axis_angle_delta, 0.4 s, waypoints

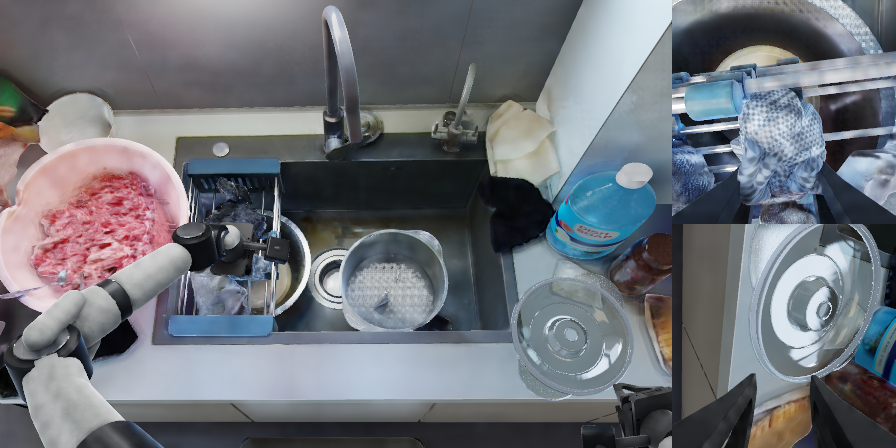R 194 -455 323, 56 13 -82, 79 19 58, 33. L 463 166 159, -2 -14 -99, -99 11 0, 33. Camera 46 -44 1287, 41 3 -91, 2 -100 -2

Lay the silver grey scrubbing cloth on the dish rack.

right gripper: 3.4
left position: -0.1 0.1 -0.2; rotation: 0.14 0.90 -0.41 0.3; gripper: 7.8
